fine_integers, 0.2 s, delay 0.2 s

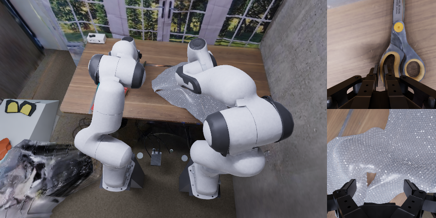R 479 -168 247, 22 -16 -96, -89 -43 -14, 80. L 637 254 29, -1 1 -100, -22 -97 -1, 8. Camera -197 -14 1095, 47 3 -88, 7 -100 1
47914,-16814,24659,26153,-16665,4322,8038,63665,25432,2869,-31128,3537,113,848

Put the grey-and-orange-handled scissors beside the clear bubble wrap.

47916,-16806,24636,26173,-16652,4339,8051,63761,25308,2055,-31200,3556,87,226
